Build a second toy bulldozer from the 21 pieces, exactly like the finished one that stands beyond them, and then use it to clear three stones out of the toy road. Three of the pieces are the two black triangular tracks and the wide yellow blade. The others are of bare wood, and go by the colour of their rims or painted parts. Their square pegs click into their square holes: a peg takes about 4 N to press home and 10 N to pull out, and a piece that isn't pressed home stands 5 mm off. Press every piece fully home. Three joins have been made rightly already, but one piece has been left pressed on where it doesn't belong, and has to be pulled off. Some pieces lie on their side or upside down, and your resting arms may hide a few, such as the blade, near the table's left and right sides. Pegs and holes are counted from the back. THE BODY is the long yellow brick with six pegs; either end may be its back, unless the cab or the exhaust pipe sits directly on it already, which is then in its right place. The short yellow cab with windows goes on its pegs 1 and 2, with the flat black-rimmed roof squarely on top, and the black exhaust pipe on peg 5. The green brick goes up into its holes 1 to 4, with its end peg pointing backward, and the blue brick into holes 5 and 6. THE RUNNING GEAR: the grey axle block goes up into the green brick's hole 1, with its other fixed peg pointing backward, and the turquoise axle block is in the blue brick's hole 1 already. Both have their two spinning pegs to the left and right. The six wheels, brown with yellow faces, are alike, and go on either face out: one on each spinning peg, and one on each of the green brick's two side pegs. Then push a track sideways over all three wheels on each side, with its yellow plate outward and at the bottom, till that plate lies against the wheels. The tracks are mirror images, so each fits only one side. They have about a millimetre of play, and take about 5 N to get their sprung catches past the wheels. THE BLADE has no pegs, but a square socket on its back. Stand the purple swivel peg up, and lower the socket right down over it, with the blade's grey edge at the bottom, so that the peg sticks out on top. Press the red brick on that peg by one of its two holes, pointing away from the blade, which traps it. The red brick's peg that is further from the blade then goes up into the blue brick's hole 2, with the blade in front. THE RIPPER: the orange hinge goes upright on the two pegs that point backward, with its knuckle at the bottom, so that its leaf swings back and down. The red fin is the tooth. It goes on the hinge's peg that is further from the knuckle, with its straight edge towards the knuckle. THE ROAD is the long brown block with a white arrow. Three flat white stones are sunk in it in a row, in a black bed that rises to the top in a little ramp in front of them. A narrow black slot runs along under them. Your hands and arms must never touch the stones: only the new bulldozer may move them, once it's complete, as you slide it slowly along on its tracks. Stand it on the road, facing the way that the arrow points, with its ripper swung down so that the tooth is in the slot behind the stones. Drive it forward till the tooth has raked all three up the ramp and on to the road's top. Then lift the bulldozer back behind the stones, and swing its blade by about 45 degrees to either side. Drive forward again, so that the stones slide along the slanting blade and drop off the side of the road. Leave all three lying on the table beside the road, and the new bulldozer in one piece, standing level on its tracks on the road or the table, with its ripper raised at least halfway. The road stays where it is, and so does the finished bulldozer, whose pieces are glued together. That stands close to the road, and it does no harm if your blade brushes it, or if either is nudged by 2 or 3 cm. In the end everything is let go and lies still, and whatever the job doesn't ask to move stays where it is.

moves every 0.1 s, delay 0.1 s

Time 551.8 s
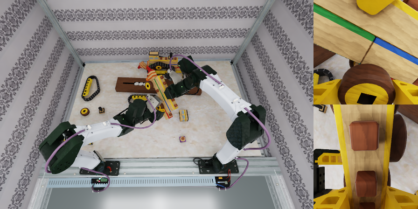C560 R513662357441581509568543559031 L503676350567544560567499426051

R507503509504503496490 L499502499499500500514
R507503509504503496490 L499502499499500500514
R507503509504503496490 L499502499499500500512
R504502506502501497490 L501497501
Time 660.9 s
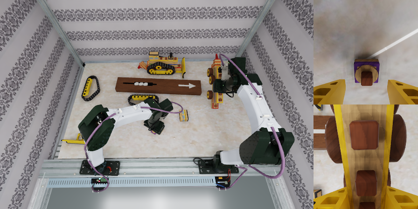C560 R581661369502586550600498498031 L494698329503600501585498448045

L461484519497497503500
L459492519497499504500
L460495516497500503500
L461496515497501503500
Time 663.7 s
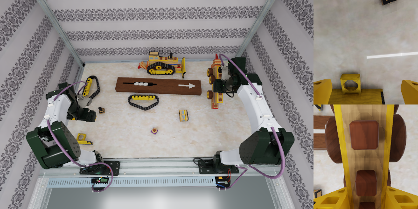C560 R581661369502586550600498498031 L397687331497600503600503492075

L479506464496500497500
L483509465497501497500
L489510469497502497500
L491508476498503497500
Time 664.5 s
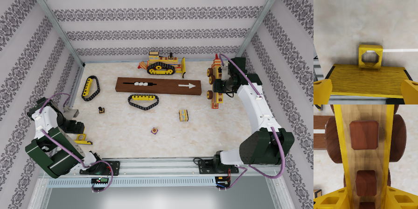C560 R581661369502586550600498498031 L387690317499600499600501499075

L500516502501503499500
L499515503501503499500
L499514504501503499500
L499514504
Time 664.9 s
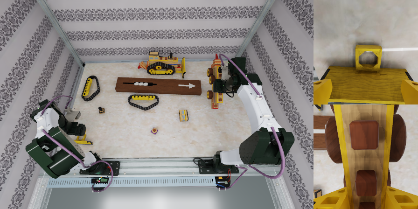C560 R581661369502586550600498498031 L388693316499600499600501498075

L499515503
L500513503500502498500
L500510503500502498500
L500509503500502498500
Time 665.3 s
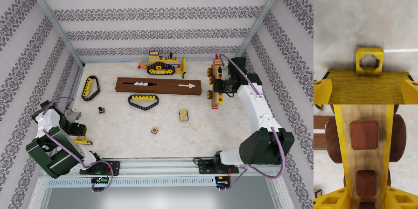C560 R581661369502586550600498498031 L388695316498600500600502498075

L501509502499502498500
L501509501499502497500
L501509501499502497500
L501509501499502497500
L501509501499502497500
L502509501499502497500
L502509501499502497500
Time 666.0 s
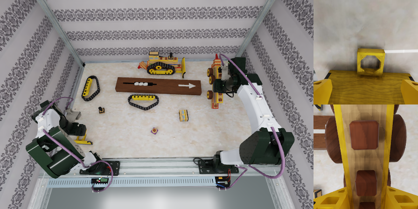C560 R581661369502586550600498498031 L387695317498600500600502497075

L502507501499502498500
L501506501499502498500
L502506501499502498500
L502506501499502498500
L502506501499502498500
L502506501499502498500
L502506501499502498500
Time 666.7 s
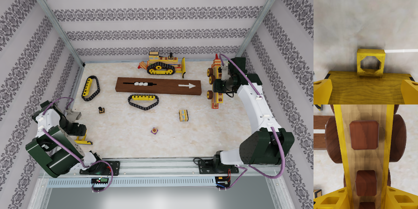C560 R581661369502586550600498498031 L387695316498600500600502497075

L502505501
L501503501
L501501502
hold
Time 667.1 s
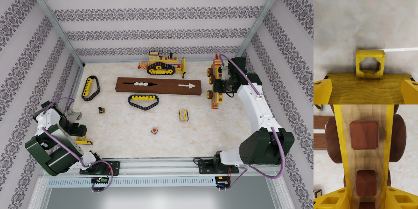C560 R581661369502586550600498498031 L387697316499600499600501496075

hold
L505510502501502499500
L508519503501503498500
L508518502501503498500
L504517504
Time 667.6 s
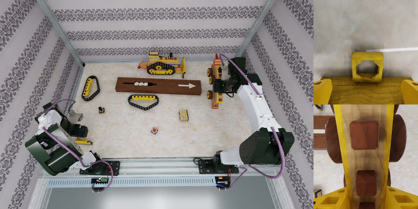C560 R581661369502586550600498498031 L389701315502600498600498495075

L500515506
L500515505
L500514505
L500511505
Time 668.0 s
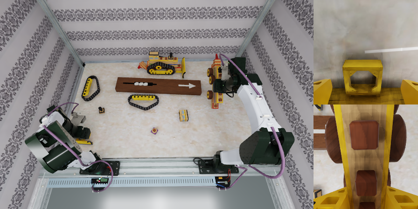C560 R581661369502586550600498498031 L390706316502600499600498494075

L500510505
L500509504
L500508504
L500505504
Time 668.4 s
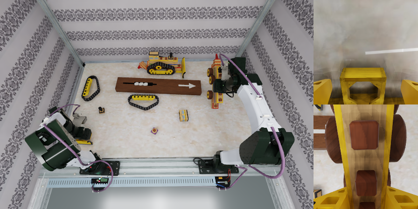C560 R581661369502586550600498498031 L389709316501600500600499494075

L501502503
L499499502501500501500
L498497500501499501500
L498497500
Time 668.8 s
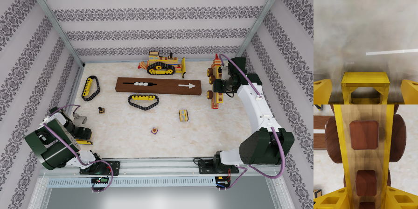C560 R581661369502586550600498498031 L389710317501600500600499494075

L499497500
L499497501
L499497501
L499497501
L499497501
L499497501
L499497501
L499497501
L499497501
L499498501
L499498501
L499498501
L500498501
L499498501
L500498500
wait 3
L500499500500500500460
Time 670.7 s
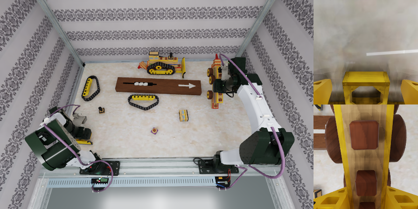C560 R581661369502586550600498498031 L389709317500600501600500494075

L500499500499500500460
L500499500499500500460
L500499500499500500460
L500499500499500500460
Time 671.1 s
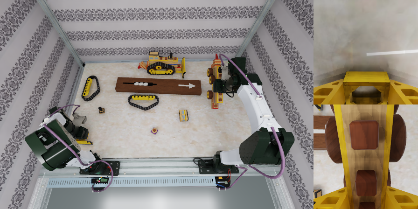C560 R581661369502586550600498498031 L389709317500600501600500494042

L500499499499499500460
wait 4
L500492500
L500484499
L501469503500500500490
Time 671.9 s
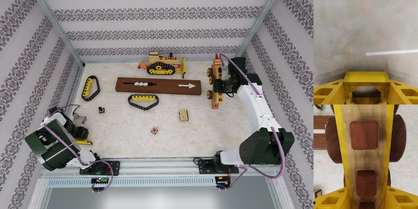C560 R581661369502586550600498498031 L389708317501600500600499494042

L504458507
L514465516500503500490
L526478522498505498490
L533490524496506497490
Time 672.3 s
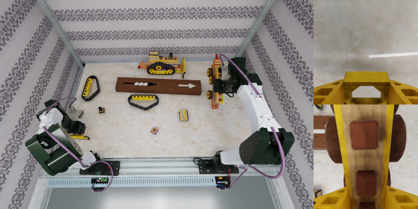C560 R581661369502586550600498498031 L391697323498600504599503490042

L534495524496504497490
L533498525497503497490
L534501525497502497490
L536502523497502497490
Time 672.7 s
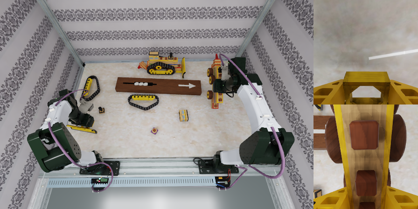C560 R581661369502586550600498498031 L402694332500600503598501481042

L537501523498502498490
L538501522498502498490
L540501519498502498490
L541502517497502497490
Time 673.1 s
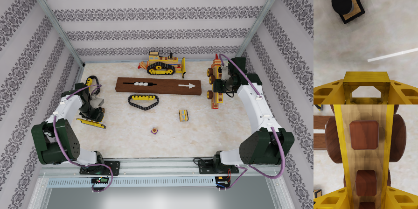C560 R581661369502586550600498498031 L414694340501600504597500474042

L542503515497502497490
L543503512497502498490
L544503510497502498490
L545503508497502498490
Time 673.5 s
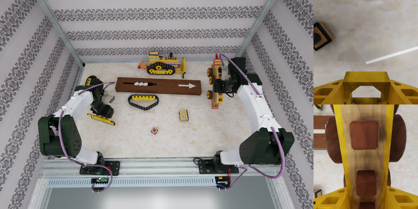C560 R581661369502586550600498498031 L428693345502600503595499468042

L545504505497502498490
L545504502497502498490
L545504500497502498490
L545504499497501498490
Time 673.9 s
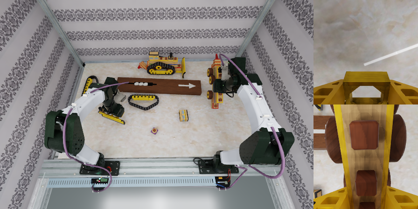C560 R581661369502586550600498498031 L441693346503600503593498462042

L546504497497501498490
L545505495497502499490
L545505491497502499490
L544506489496502499490
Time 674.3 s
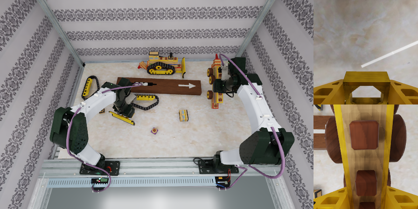C560 R581661369502586550600498498031 L458693345505600502590496457042

L544506488496502499490
L543506486496502499490
L543506483497502500490
L542506481497502500490
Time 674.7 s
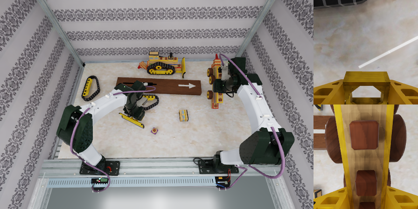C560 R581661369502586550600498498031 L472693341506600501587495452042

L541506479497501500490
L539507478496501500490
L537507478496501500490
L526507485497500500490
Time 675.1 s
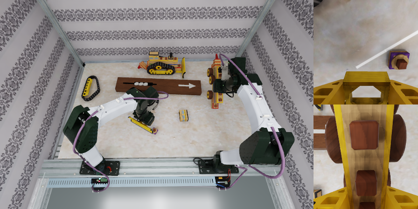C560 R581661369502586550600498498031 L485693334507600500585493447042

L522510486497500501490
L519512487
L520514487499501502490
L520514488
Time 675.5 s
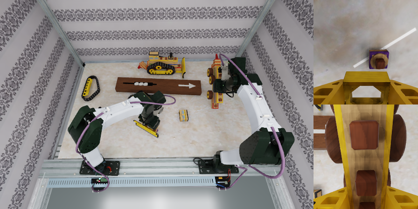C560 R581661369502586550600498498031 L491695329507600497584493446042

L515511495
L510513502
L508515507
L507517508502499501490
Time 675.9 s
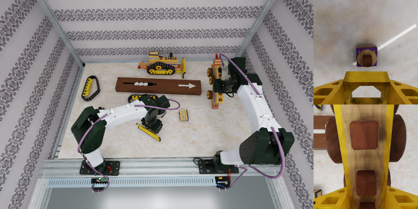C560 R581661369502586550600498498031 L493696326505600496584493446042

L506519507503499501490
L505520507503499501490
L504520506503500501490
L502521505502500503490
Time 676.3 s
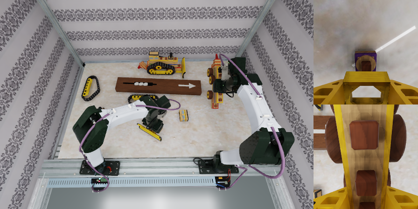C560 R581661369502586550600498498031 L494697327507600497584493446042

L500520504502500503490
L500517503502500503490
L500515502502500502490
L500514502
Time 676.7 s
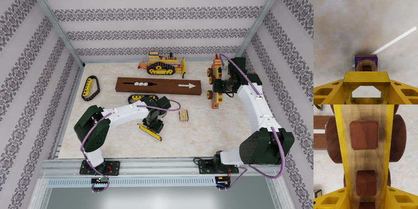C560 R581661369502586550600498498031 L494699327506600498584494446042

L500513502
L500513502
L500512502
L501512502
L500512502
L500512502
L500512502
L500512502
L500513502
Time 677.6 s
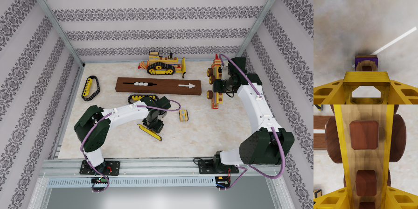C560 R581661369502586550600498498031 L494700327506600498584494446042

L500512502
L500509501
L500506501
L500505501
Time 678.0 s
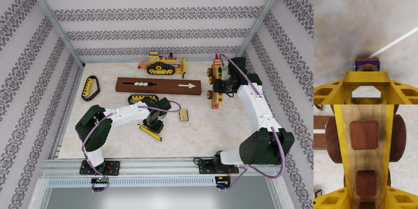C560 R581661369502586550600498498031 L494701328505600499584495446042

L500505501
L500505500
L500505500
L500505500
L500505501
L500505501
L500504500
L499504500
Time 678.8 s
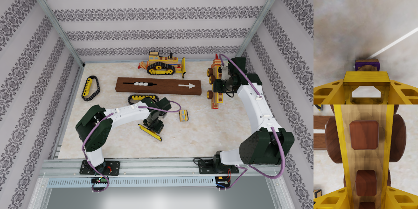C560 R581661369502586550600498498031 L494702328505600499584495446042

L500503500
L499503500
L499503500
L499503500
L499503500
L499503500
L500503500
L500502500
hold
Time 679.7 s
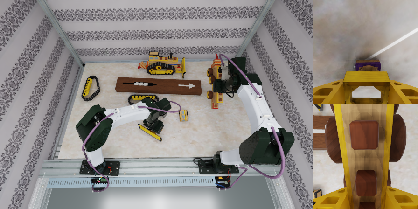C560 R581661369502586550600498498031 L494702328505600499584496446042

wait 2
L501503500500500501490
L502505500501500501490
L502507500502500502490
L502507500
L502506501502499502490
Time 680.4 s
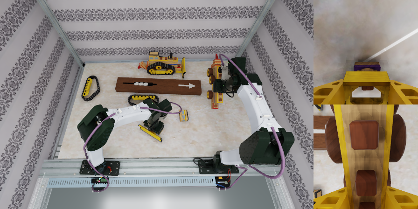C560 R581661369502586550600498498031 L494704327503600500584497446042

L502506502
L501504502
L501502502
hold
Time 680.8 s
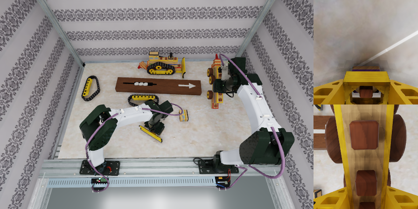C560 R581661369502586550600498498031 L495706328502600501584499446042

hold
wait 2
L500501500
L499502500501500501490
L499503500
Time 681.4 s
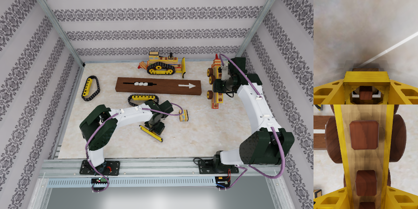C560 R581661369502586550600498498031 L495706328502600502585499447042

L499504500
L499504500
L499504500
L499503500
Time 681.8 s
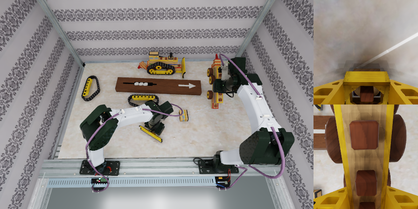C560 R581661369502586550600498498031 L495707328501600502584500446042

hold
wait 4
L500502500
L500503500
L500503500
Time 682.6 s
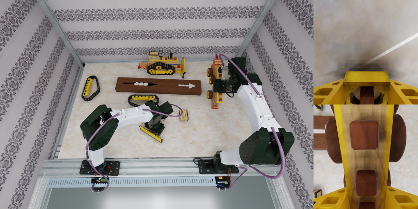C560 R581661369502586550600498498031 L495708328501600502584500446042

L500503500
L501503500
L501504500
L500504500
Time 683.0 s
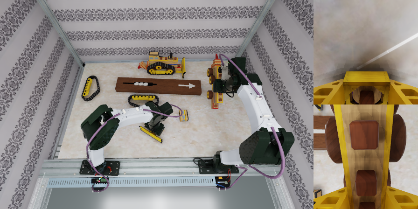C560 R581661369502586550600498498031 L495709328501600502584500446042

L500504500
L500503500
L500503500
L500503500
L500503500
L500502500
L499503500
L499503500
L500502500
L500503500
L500503500
L499502500
L500502500
L500503500
L500503500
L499503500
L499503500
L500502500
L499502500
L500502500
L500503500
L500502500
L500503500
L500502500
L499502500
L499502500
L499503500500500501514
L500503500500500501514
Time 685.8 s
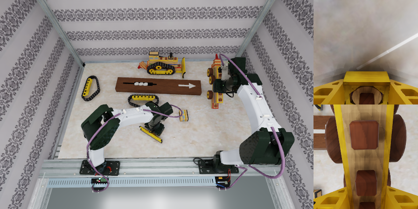C560 R581661369502586550600498498031 L495709328501600502584500447042

L499502500500500501513
L500501499
hold
hold
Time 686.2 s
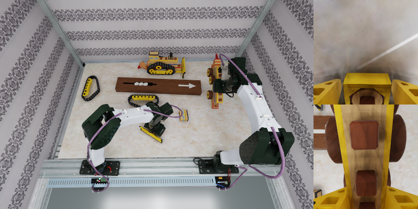C560 R581661369502586550600498498031 L495710328500600502585501447054

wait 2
L500492499
L500484499
L501470499
L501455500499501499500
L501457500
L499450500498502497500
L494445498495503496500
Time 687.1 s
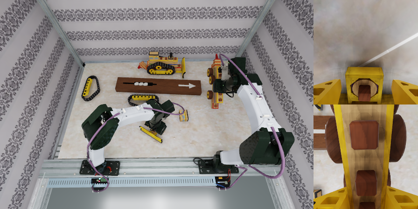C560 R581661369502586550600498498031 L496704329500600502584501446054

L494439499494504495500
L492435498493505493500
L488434495491505493500
L486437492490506493500
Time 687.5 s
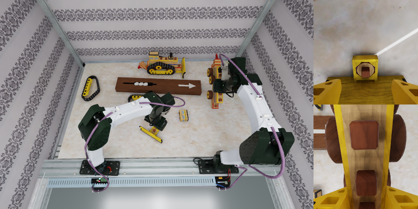C560 R581661369502586550600498498031 L496690331504600499583496444054

L483438488488507491500
L480438485487509489500
L480445484488508490500
L482455484488509486500
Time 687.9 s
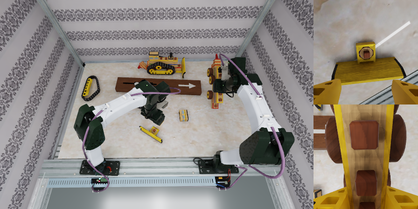C560 R581661369502586550600498498031 L493677331510599490580486441054

L483466483487511482500
L484474485487511478538
L485479486487512476538
R488501501497501504490 L488480485489512474519
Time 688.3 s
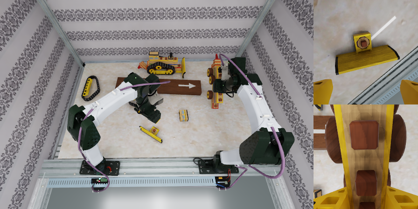C560 R581661369502586550600498498031 L487674331522595479573470439092

R476502503495503507490 L492479487491512472500
R462504504492505510490 L495476488495510471500
R454505504489506512490 L499474491498509471500
R456506502488508512490 L501474493500508473500
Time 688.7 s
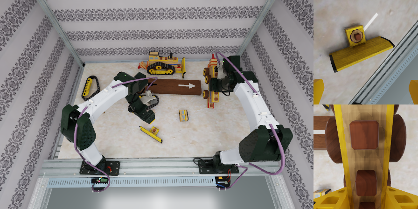C560 R571662371497588547600504498031 L483674329537587468562451438092

R458508497486510511490 L503475496502507473500
R458509492485511511490 L502476498503505474500
R456510490484511510490 L501477499504504474500
R455511486483512509490 L502485502505504474500
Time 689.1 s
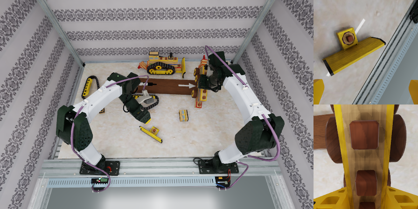C560 R558663372492592539599513490031 L482673330550580466551441437092

R455511484482512508490 L504495505506504474500
R457512481481512507490 L505503507506503474500
R458513478481513505490 L505510509508502475500
R460514475480513504490 L505516510509502476500
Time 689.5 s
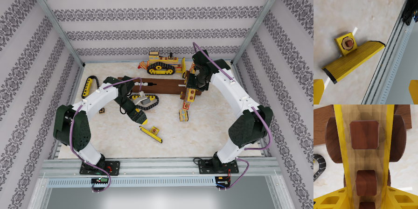C560 R544664371488594531597518482031 L480678330560573466542436436092

R461514472480513502490 L505520511509502477500
R463514469479513501490 L505520510509501478500
R464515466479513499490 L504520509508501479500
R467515464479513497490 L503519507508500480500
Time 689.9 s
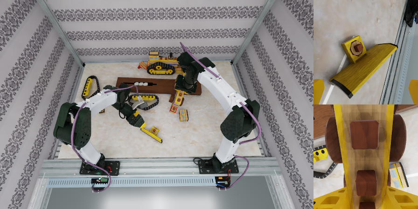C560 R527666366485597520593521470031 L479690330569565468532433433092

R469516461479513495490 L503513507508500482500
R471516459479514494490 L503508505508500483500
R474516458479514493490 L503504505507500484500
R488514465482511493490 L503498505506500486500
